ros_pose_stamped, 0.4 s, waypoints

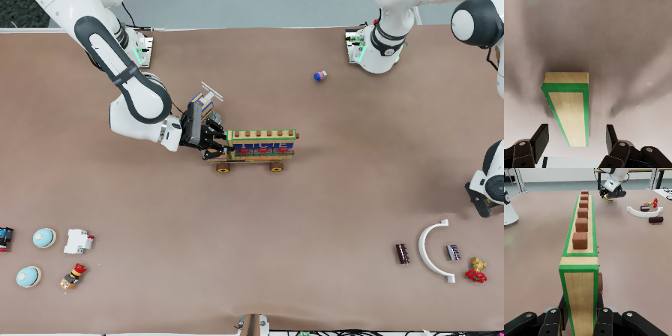R 455 -52 170, -2 86 -51, 100 2 0, 32. L 564 908 21, -19 67 -71, -96 -27 0, 66. Camera 861 37 1038, -35 -2 -94, -1 100 -2
right_pose: {position: {x: 0.4550, y: -0.0517, z: 0.1696}, orientation: {x: -0.607, y: -0.620, z: -0.349, w: 0.355}}
right_gripper: {position: 0.0319}
left_pose: {position: {x: 0.5645, y: 0.9084, z: 0.0214}, orientation: {x: -0.737, y: 0.560, z: 0.302, w: 0.227}}
left_gripper: {position: 0.0662}

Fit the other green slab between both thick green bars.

right_pose: {position: {x: 0.4550, y: -0.0516, z: 0.1696}, orientation: {x: -0.607, y: -0.620, z: -0.349, w: 0.355}}
right_gripper: {position: 0.0000}
left_pose: {position: {x: 0.5676, y: 0.9096, z: 0.0184}, orientation: {x: -0.736, y: 0.558, z: 0.306, w: 0.232}}
left_gripper: {position: 0.0657}
